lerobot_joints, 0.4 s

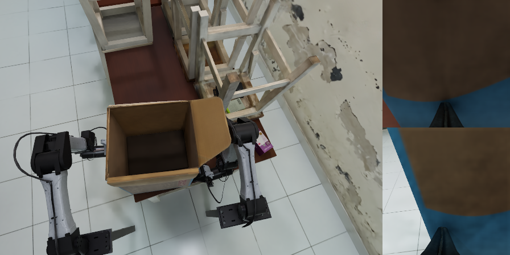R joints 1 155 41 8 -73 -101, 177 -146 56, -9 96 -27, 99 7 -10, 0. L joints 2 160 86 -24 76 101, 382 158 68, -1 -97 -24, -100 2 -5, 0. Camera 46 -36 1065, 37 -14 -92, -18 -98 7
{"right_j1.pos": 0.7, "right_j2.pos": 155.4, "right_j3.pos": 41.1, "right_j4.pos": 8.3, "right_j5.pos": -73.3, "right_j6.pos": -100.6, "right_grip.pos": 0, "left_j1.pos": 1.6, "left_j2.pos": 160.3, "left_j3.pos": 86.1, "left_j4.pos": -23.7, "left_j5.pos": 75.8, "left_j6.pos": 100.9, "left_grip.pos": 0}

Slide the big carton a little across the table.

{"right_j1.pos": -0.1, "right_j2.pos": 154.3, "right_j3.pos": 40.2, "right_j4.pos": 12.8, "right_j5.pos": -71.0, "right_j6.pos": -100.5, "right_grip.pos": 0, "left_j1.pos": 0.7, "left_j2.pos": 161.2, "left_j3.pos": 85.8, "left_j4.pos": -24.5, "left_j5.pos": 71.7, "left_j6.pos": 99.6, "left_grip.pos": 0}
